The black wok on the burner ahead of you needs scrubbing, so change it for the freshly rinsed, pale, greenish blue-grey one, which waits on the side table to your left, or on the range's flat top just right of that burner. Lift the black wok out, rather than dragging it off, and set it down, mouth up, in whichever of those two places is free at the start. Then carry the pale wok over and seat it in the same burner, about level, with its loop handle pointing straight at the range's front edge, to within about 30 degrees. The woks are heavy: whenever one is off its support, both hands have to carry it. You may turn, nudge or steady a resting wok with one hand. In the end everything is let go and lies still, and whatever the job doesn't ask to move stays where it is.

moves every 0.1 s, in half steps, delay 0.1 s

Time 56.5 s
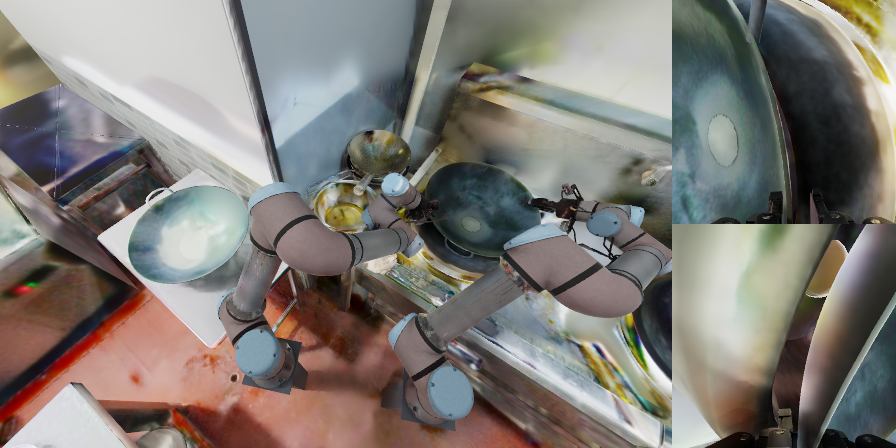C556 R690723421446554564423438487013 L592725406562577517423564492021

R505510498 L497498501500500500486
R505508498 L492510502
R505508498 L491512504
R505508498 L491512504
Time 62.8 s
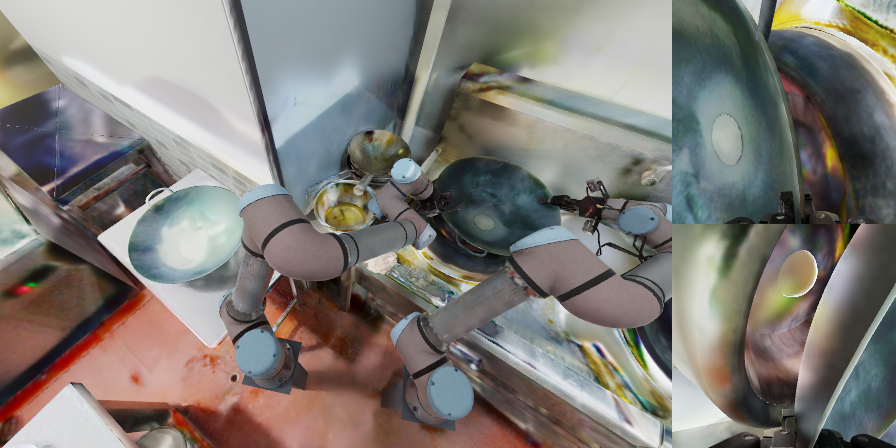C556 R694705409448555565423436492008 L598707400563577512423564495007

R555382393496514500492 L559382444497516501493
R557384387498516499492 L561382440497516501493
R558388385498516499492 L562386439497516501493
R558390385498516499492 L564390440497516501493
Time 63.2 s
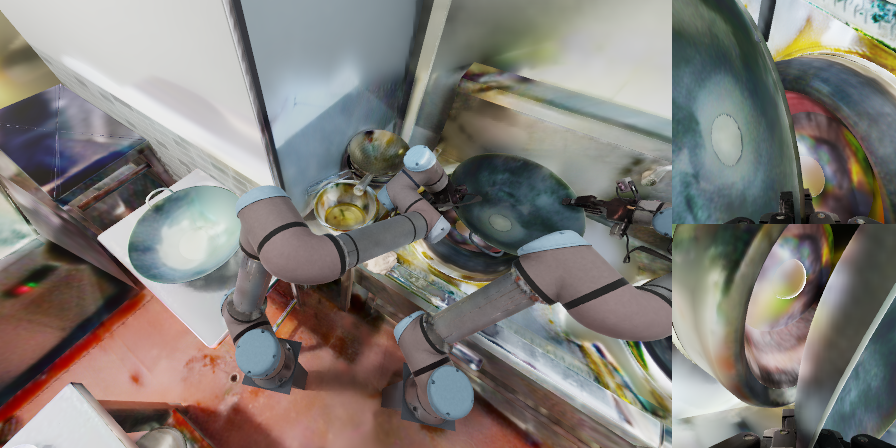C556 R701692397451556567423436497008 L604693393563578507422563499007

R554400392497514501492 L560400442498514499493
R550408399497514501492 L558408446498514499493
R538424416497512501492 L549424454498512499493
R530438430498510499492 L539438463498510499493
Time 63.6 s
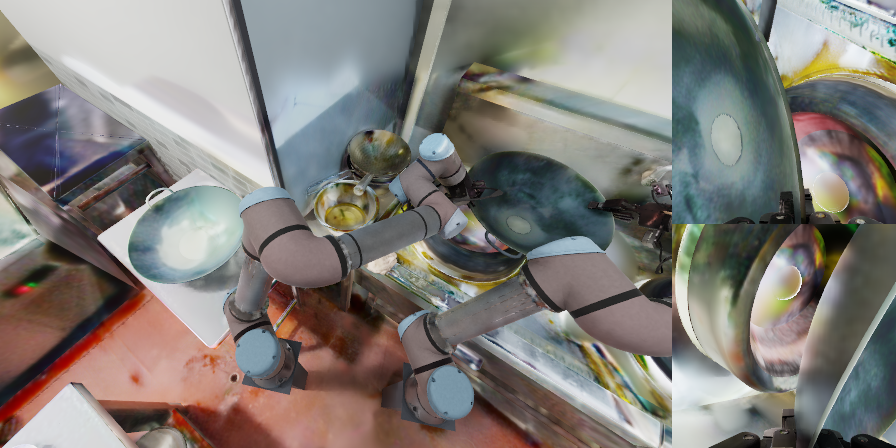C556 R708681384455556570423436503008 L611681387563578502422563503007

R519456453498506499492 L528458475498506499493
R511470472 L520476484
R504480484 L514486492
R500486491 L509492496
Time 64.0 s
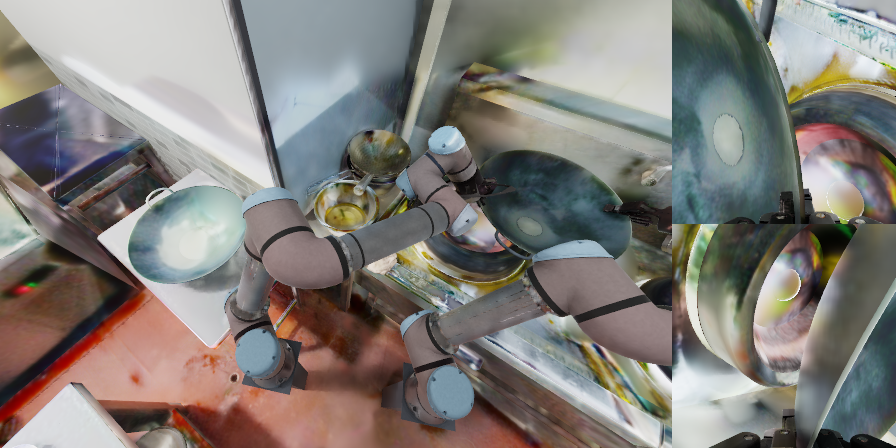C556 R712676377458557571424436506008 L615675383563578500423563505007

R497490496 L508496498
R497492498 L505498498
R498492499 L505500498
R497492501 L505500498
R501496489 L510504494500502500493
R506502481501502498492 L515510490
R511508472501504498492 L519514486500506500493
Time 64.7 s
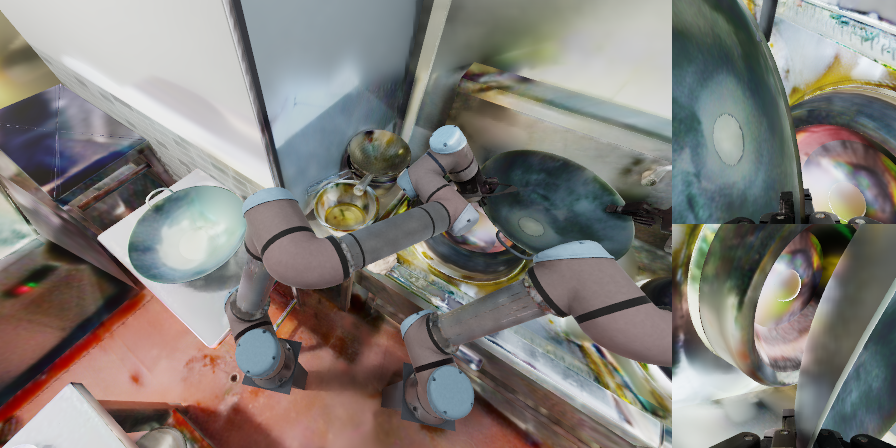C556 R712675376458557571424436506008 L615675383563578499423563505007

R515512465 L523518483500506500493
R516512463501506498492 L523520483500506500493
R516514463501506498492 L524520481500506500493
R517514461500506500492 L524522481500506500493
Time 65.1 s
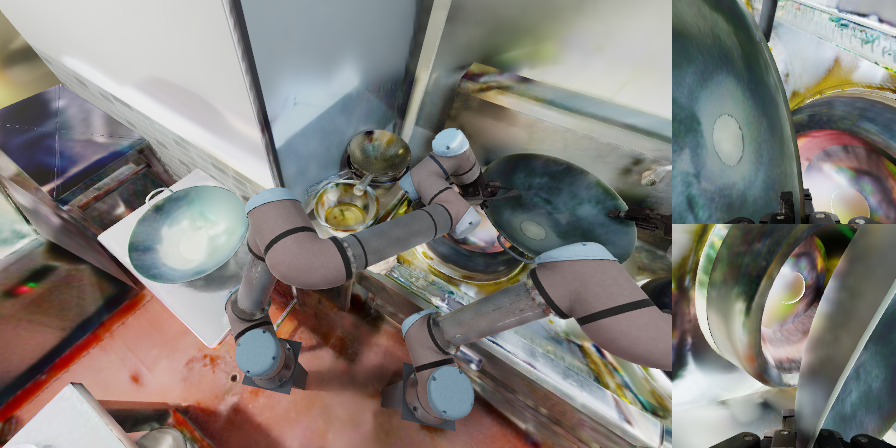C556 R714677373459557572424436507008 L617677381563578498423563506007

R517516461500506500492 L525522480500506500493
R516516459500506500492 L527524481500506500493
R516516459501506498492 L527524481500506500493
R516516459501506498492 L527526481500506500493
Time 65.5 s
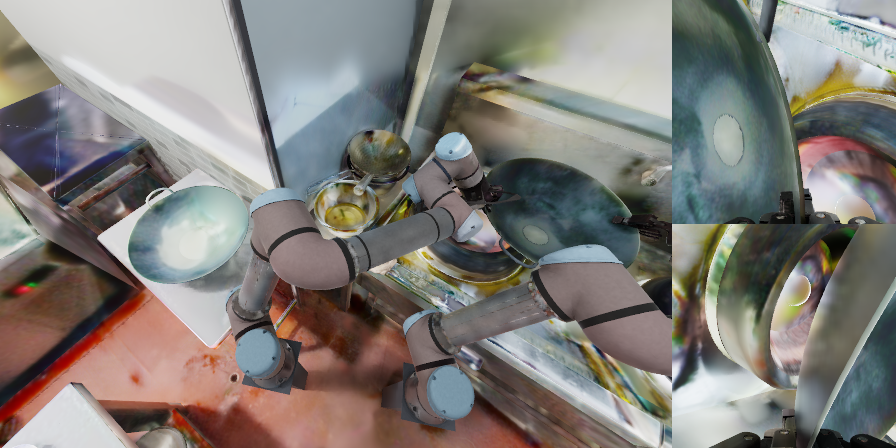C556 R716680368461557573424436509008 L619679379563578496423563508007

R516516459501506498492 L527526481500506500493
R515516460501506498492 L525524480500506500493
R515516460500506500492 L525524480500506500493
R515518460500506500492 L525524480500506500493
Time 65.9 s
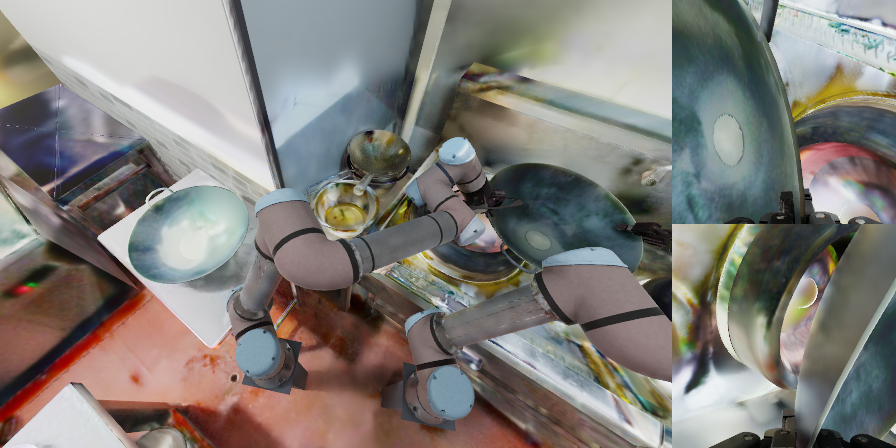C556 R719683362463557574424436511008 L622682376563578495423563510007

R515518460500506500492 L527526481500506500493
R515518460500506500492 L527526481500506500493
R515518460499506497492 L527526481500506500493
R515518460499506497492 L527526481500506500493
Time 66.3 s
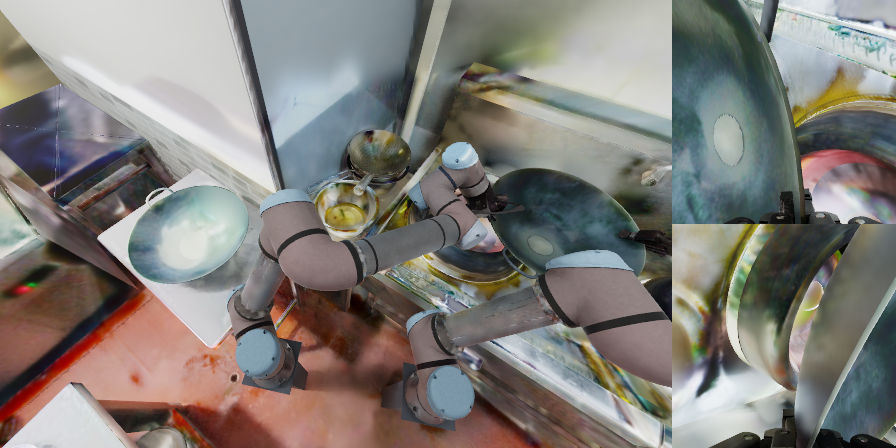C556 R721686358465556575425435513008 L625685374563578493423563512007

R515516460499506497492 L527526481500506500493
R515516460501506498492 L527524481501506498493
R515516460500506500492 L527522481501506498493
R515518460500506500492 L527522481501506498493
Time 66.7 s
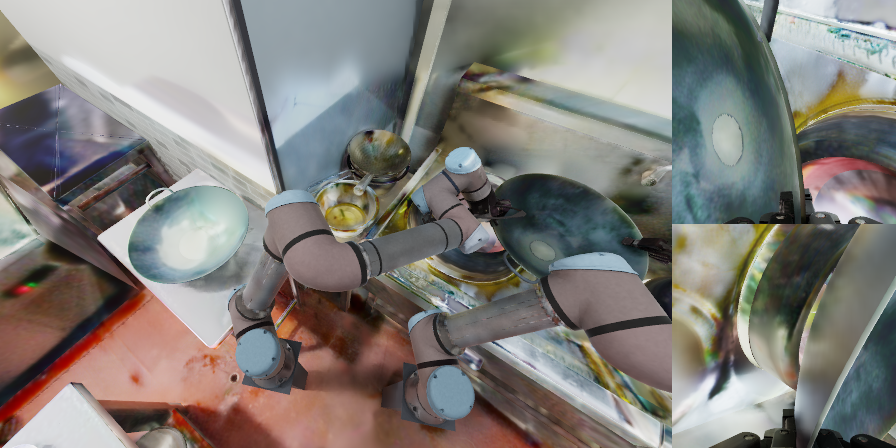C556 R723688354467557575425436515008 L627688372562578492423563514007

R515518460500506500492 L527524481500508500493
R515518460500506500492 L528526479500508500493
R516518459500506500492 L528526479500508500493
R516518459501506498492 L530524480500506500493
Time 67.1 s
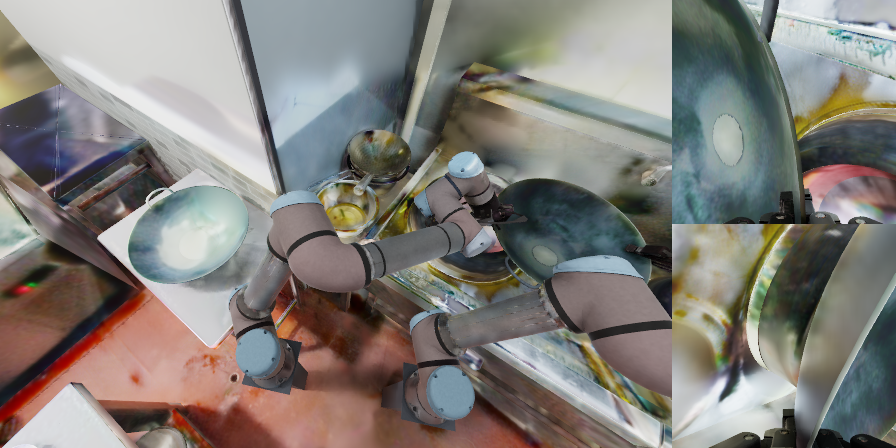C556 R725691349469557576425436517008 L630691370562578490424563516007

R515518460501506498492 L530524480500506500493
R515520460501506498492 L529524482
R515518460501506498492 L529524482500506500493
R515518460500506500492 L529522482500506500493
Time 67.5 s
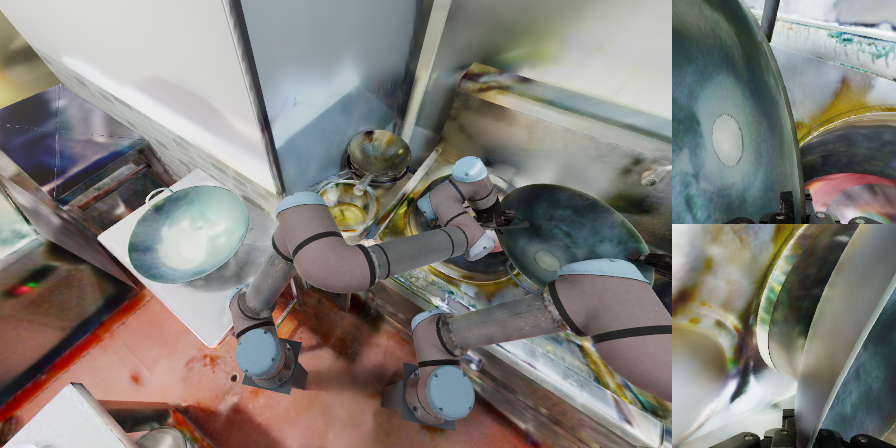C556 R727694344471557577426436519008 L633694367562578488424563518007

R515518460500506500492 L530522480500506500493
R515518460500506500492 L530522480500506500493
R515520460500506500492 L528524479500506500493
R515522460500506500492 L528524479501508498493
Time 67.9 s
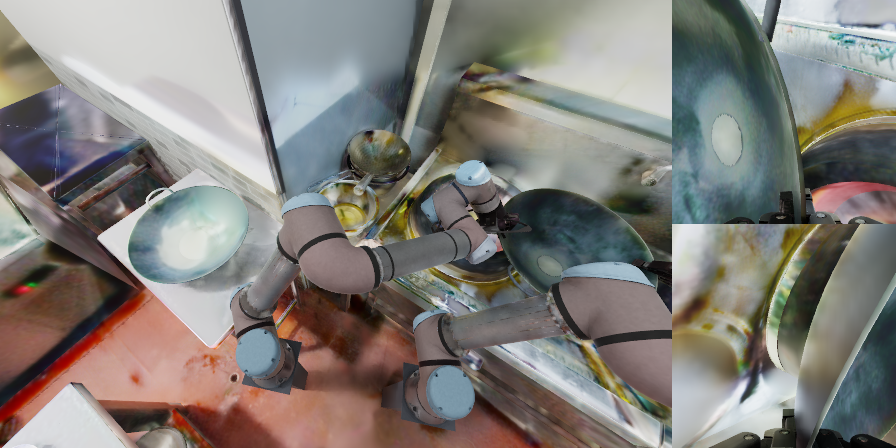C556 R730696339473557578426436521008 L636697365561578487425563520008

R515522460500506500492 L528524479501508498493
R515522460500506500492 L530524480501508498493
R515522460500506500492 L530522480500506500493
R515522460500506500492 L530522480500506500493
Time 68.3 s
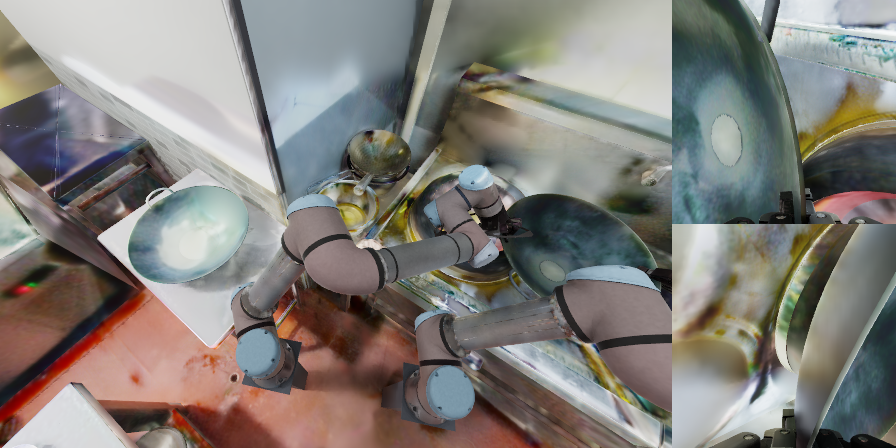C556 R732699334475557578427436523008 L638700363561578485425563522007

R515522460500506500492 L530522480500506500493
R515522460500506500492 L531522478500506500493
R515522460500506500492 L531522478500506500493
R516522459500506500492 L531522478500506500493
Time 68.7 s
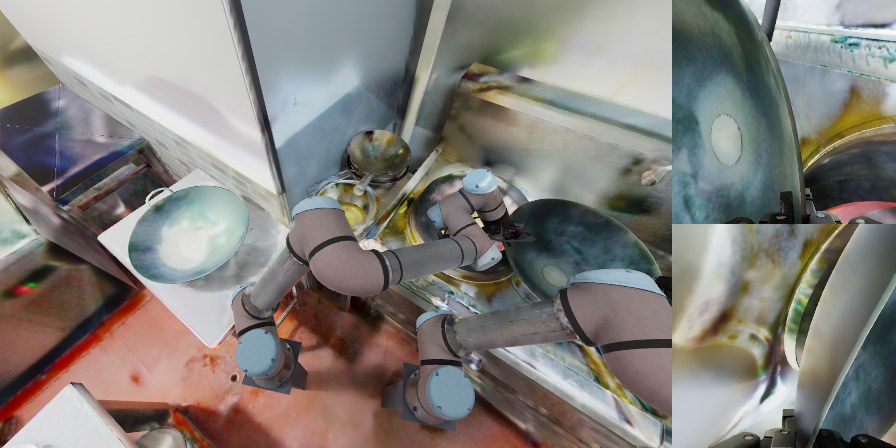C556 R734701330477557579427436525008 L641702360561578484426563524008

R516522459500506500492 L531522478500508500493
R515522460500506500492 L531522478499508497493
R514522459500506500492 L531522478499508497493
R514522459500506500492 L531522478501506498493
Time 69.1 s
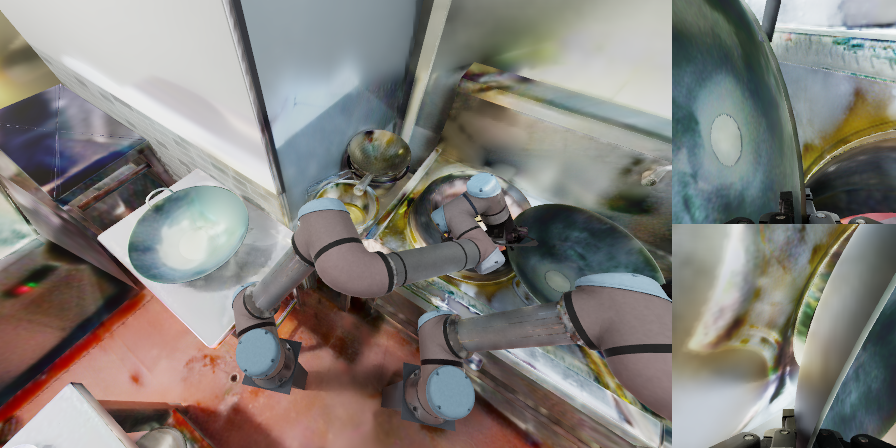C556 R736704325479557580428436527008 L645705358560578482427563526008

R515520458500506500492 L531520478500506500493
R515520458500506500492 L531520478500506500493
R515520458500506500492 L531520478500506500493
R515520458500506500492 L532520476500506500493
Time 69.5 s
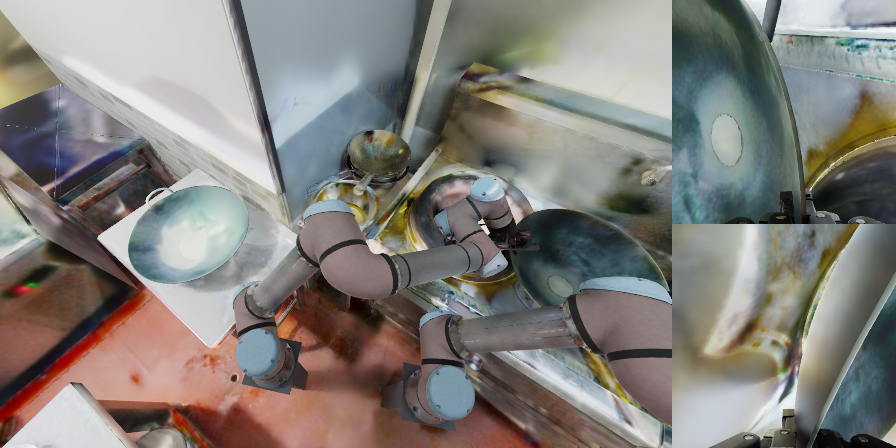C556 R738707319482557580429436529008 L648708355560578480428563528008

R516520459500506500492 L532522476500508500493
R515520460500506500492 L532522476500508500493
R514520459500506500492 L530522475500508500493
R514520459500506500492 L530522475500508500493
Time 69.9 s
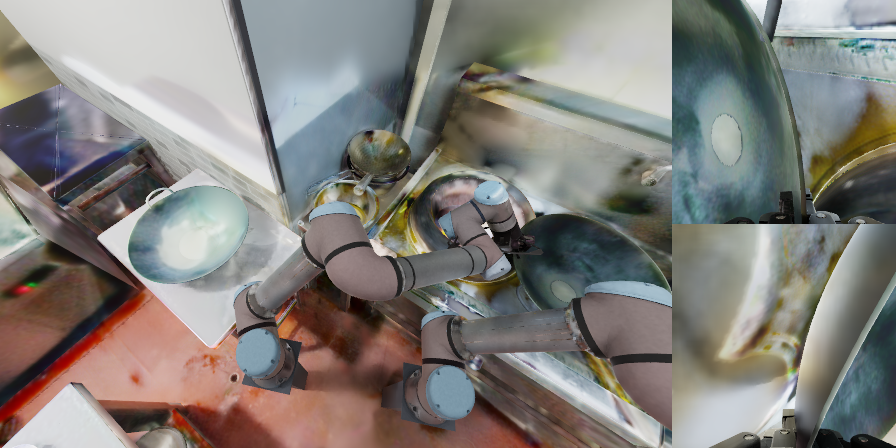C556 R740709315484557581429436530008 L651710353559578479428563530008

R514520459500508500492 L530520475500506500493
R515520458500508500492 L530520475500506500493
R515520458500508500492 L530520475500506500493
R516520459499506502492 L533520475500506500492
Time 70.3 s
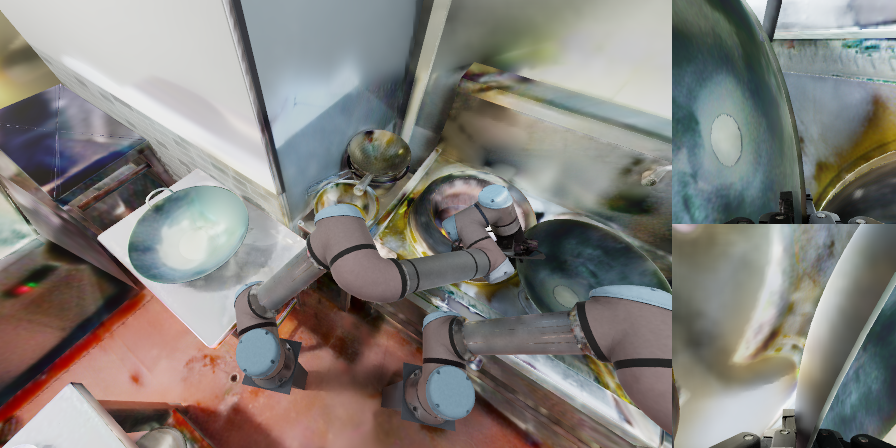C556 R742712310486557581430436533008 L654712351558578477429563532008

R516520459500506500492 L532520476500506500492
R515520460500506500492 L532520476500508500492
R514520459500506500492 L532522476501508498492
R514520459500506500492 L530524475501508498492
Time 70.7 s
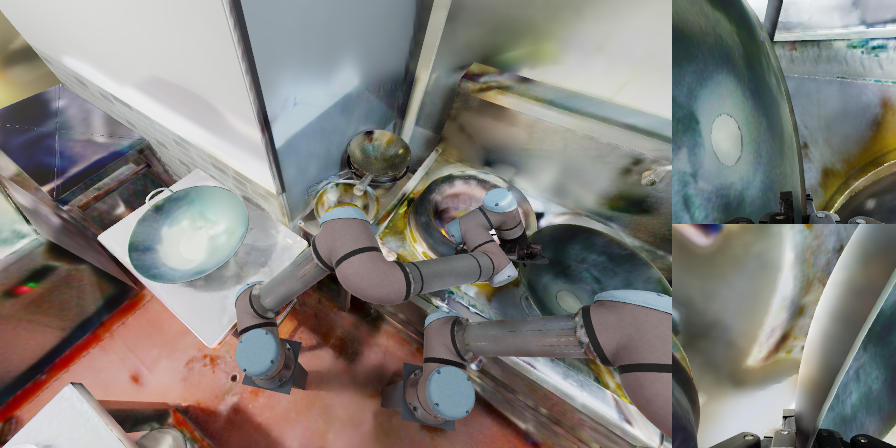C556 R744714305488557581431436535008 L657715348558578476430563534008

R514522459500506500492 L530524475498506499492
R514524459500506500492 L530524475498506499492
R514524459500506500492 L530524475498506499492
R514524459500506500492 L532524476500506500492
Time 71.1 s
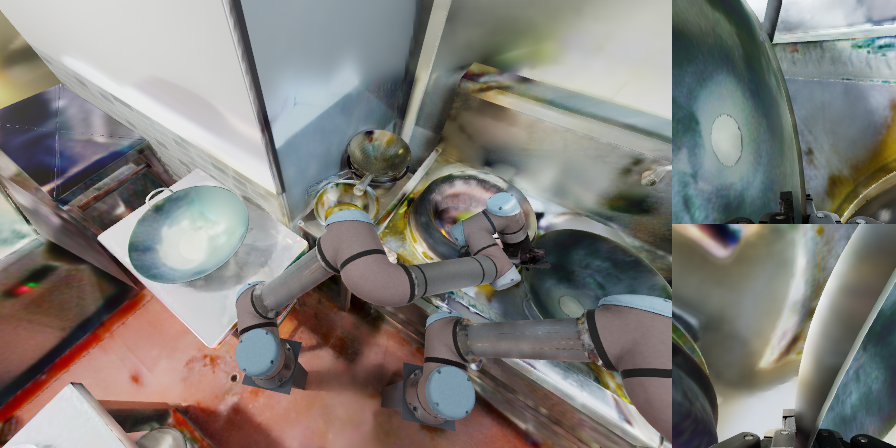C556 R746717300490557582432436536008 L660718345557578474431563536008

R514524459500506500492 L532524476500506500492
R514524459500506500492 L530524475500506500492
R512526463 L529528477500506500492
R511530465500506500492 L529530477500506500492
